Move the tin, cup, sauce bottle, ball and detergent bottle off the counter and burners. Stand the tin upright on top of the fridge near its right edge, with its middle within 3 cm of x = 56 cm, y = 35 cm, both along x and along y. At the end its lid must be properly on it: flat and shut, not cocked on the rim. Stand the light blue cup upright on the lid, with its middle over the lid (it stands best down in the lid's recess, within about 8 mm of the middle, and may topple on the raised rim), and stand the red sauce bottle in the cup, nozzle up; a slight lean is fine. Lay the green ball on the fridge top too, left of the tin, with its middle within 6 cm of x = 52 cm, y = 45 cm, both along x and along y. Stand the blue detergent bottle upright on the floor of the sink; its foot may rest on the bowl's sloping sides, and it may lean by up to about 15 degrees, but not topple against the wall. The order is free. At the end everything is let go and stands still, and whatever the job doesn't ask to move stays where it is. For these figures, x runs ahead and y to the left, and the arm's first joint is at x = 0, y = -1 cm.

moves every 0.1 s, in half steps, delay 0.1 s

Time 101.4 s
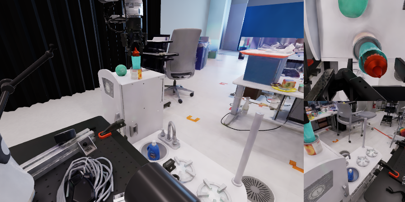C525 R484526452500600500573500568070e442424345

R499496496
hold
hold
hold
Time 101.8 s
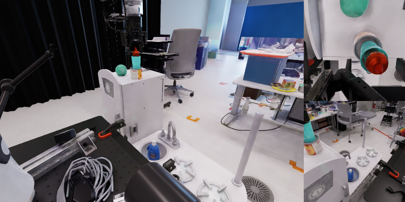C525 R483525451500600500573500568072e441423344

R500476502500500500515
R500452502500500500515
R500416502500500498513
R500388500
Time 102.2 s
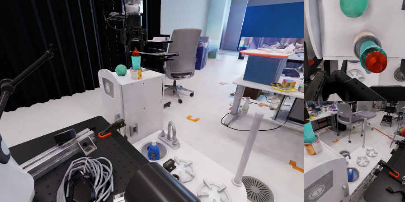C525 R483523451500600501573499568085e441422343

R500390498
R504404497
R506442497493502497500
R508472497493502497500
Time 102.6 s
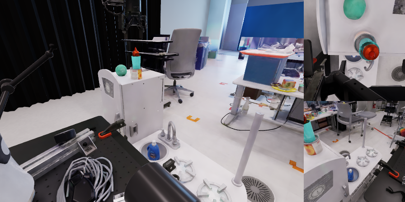C525 R482508451498600503573499568087e441419339

R510494497492502497500
R510500497492502497500
R510500499493502495500
R510500501493502495500
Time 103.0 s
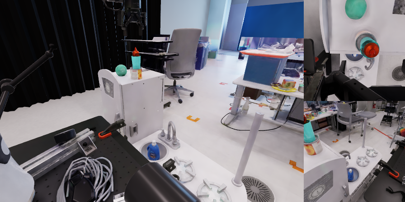C525 R482506451498600503573500568087e441419338

R510500503495502495500
R509500505
R507502505
R505502505
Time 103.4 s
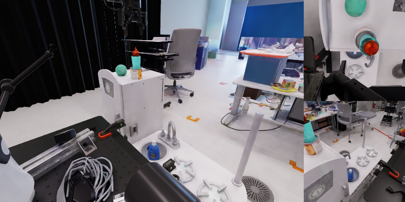C525 R483505451499600501573500568087e441419339

hold
hold
hold
hold
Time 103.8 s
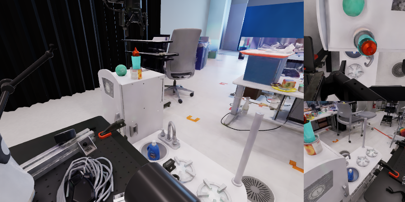C525 R484506451500600500574500568087e441420340

R497498496
R497500496
R497500496
hold
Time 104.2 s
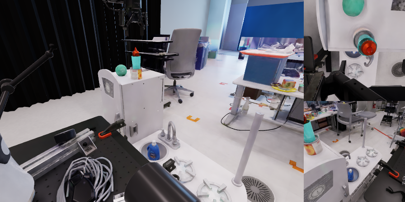C525 R484506451500600500574500568087e441420340

hold
hold
hold
hold
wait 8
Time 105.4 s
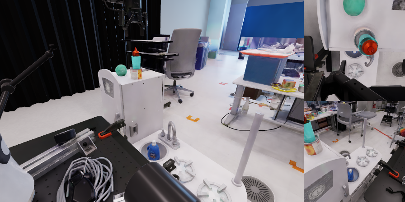C525 R484506451500600500574500568087e441420340

done
